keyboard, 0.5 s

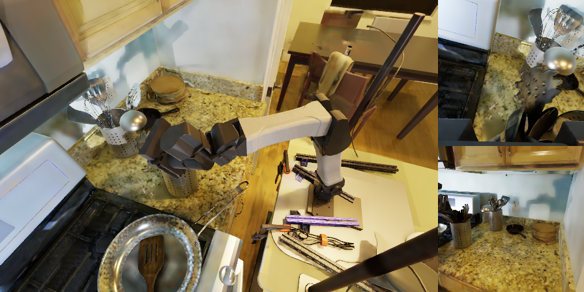R -152 486 367, -78 48 40, 30 -28 91, 33. Camera 704, 0 75 67, 100 0 0

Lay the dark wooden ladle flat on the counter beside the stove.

-
